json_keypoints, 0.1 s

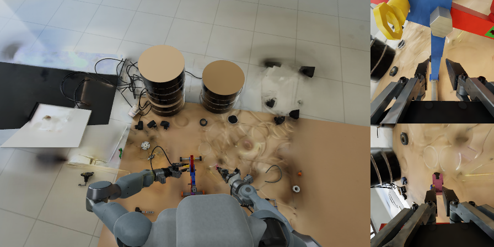R 328 -165 161, 61 37 -70, -64 -29 -71, 11. L 364 24 108, 29 -87 -41, -81 1 -58, 29. Camera 66 52 1517, 40 -2 -92, -5 -100 0
{"right": {"points": [254.4, -209.8, 244.9, 337.5, -160.8, 171.9, 317.5, -170.0, 149.6]}, "left": {"points": [330.0, 127.7, 157.7, 344.7, 24.1, 94.2, 384.2, 23.7, 122.6]}}

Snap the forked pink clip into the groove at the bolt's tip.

{"right": {"points": [240.3, -192.6, 247.3, 320.7, -136.7, 177.2, 308.5, -141.6, 162.1]}, "left": {"points": [329.9, 127.9, 157.8, 344.3, 24.3, 93.9, 384.6, 23.9, 123.0]}}
